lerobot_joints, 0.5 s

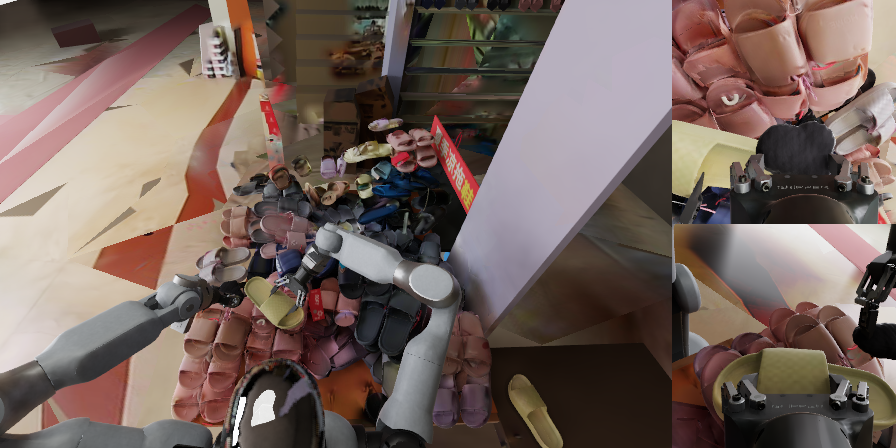R joints -130 -69 91 78 66 23 -69, 420 82 363, -38 61 -70, 60 73 31, 78. L joints 68 42 -39 -127 42 -38 19, 458 239 384, 55 -13 -82, 40 91 12, 72. Camera -101 -65 1274, 70 -5 -71, -4 -100 3
{"right_j1.pos": -130.3, "right_j2.pos": -69.5, "right_j3.pos": 90.5, "right_j4.pos": 78.2, "right_j5.pos": 66.3, "right_j6.pos": 23.4, "right_j7.pos": -68.7, "right_grip.pos": 76, "left_j1.pos": 68.4, "left_j2.pos": 41.8, "left_j3.pos": -39.5, "left_j4.pos": -126.7, "left_j5.pos": 42.1, "left_j6.pos": -37.7, "left_j7.pos": 19.2, "left_grip.pos": 71}

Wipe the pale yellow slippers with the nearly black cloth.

{"right_j1.pos": -130.0, "right_j2.pos": -69.4, "right_j3.pos": 90.5, "right_j4.pos": 78.7, "right_j5.pos": 66.3, "right_j6.pos": 23.0, "right_j7.pos": -68.6, "right_grip.pos": 49, "left_j1.pos": 72.0, "left_j2.pos": 40.9, "left_j3.pos": -42.9, "left_j4.pos": -120.5, "left_j5.pos": 67.5, "left_j6.pos": -38.6, "left_j7.pos": -9.0, "left_grip.pos": 45}
